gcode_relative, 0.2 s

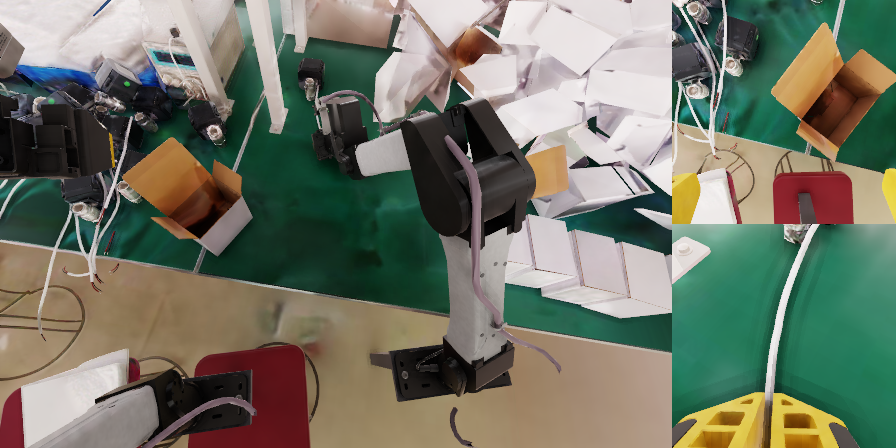R 553 -56 12, 79 22 -58, 27 -96 0, 3. L 276 273 305, 46 1 -89, -1 -100 -1, 94. Camera 55 2 553, 41 -10 -91, -12 -99 5

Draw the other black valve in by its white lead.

T1 G91 G1 X-40.3 Y-14.6 Z1.1 A-0.2 B0.2 C-0.9 S0.0
T2 G91 G1 X5.3 Y-8.0 Z-2.8 A-0.1 B-0.8 C0.2 S94.0
